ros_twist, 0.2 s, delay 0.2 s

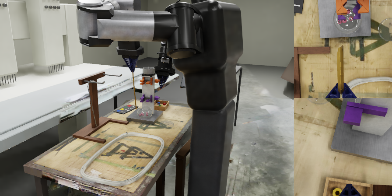R 297 -220 131, -20 63 -75, 91 40 10, 0. L 296 54 271, 4 -31 -95, -99 -15 1, 5. Camera -344 993 497, 49 -82 -30, -86 -52 0

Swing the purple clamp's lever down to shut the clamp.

right_twist: {linear: {x: -0.007, y: 0.017, z: 0.004}, angular: {x: 0.14, y: 0.06, z: -0.10}}
right_gripper: {position: 0.000}
left_twist: {linear: {x: -0.012, y: -0.060, z: 0.006}, angular: {x: 0.11, y: -0.01, z: -0.01}}
left_gripper: {position: 0.000}
